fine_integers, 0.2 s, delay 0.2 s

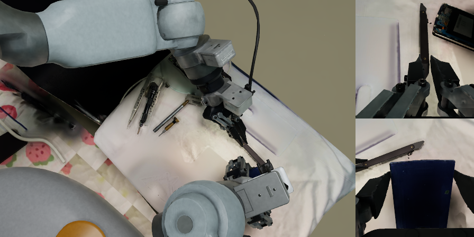R 404 -168 75, 42 -20 -89, -44 -90 -1, 73. L 467 -90 19, -16 -77 -62, -98 8 16, 10. Camera 273 -80 771, 18 17 -97, 66 -75 -1
40385,-16828,7455,28805,-6751,7081,7300,46705,-9004,1924,16340,-16370,6113,1049

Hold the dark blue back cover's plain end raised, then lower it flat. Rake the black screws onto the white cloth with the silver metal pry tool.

40397,-16814,7453,28810,-6749,7090,5892,48902,-9447,1702,16448,-16487,6006,0
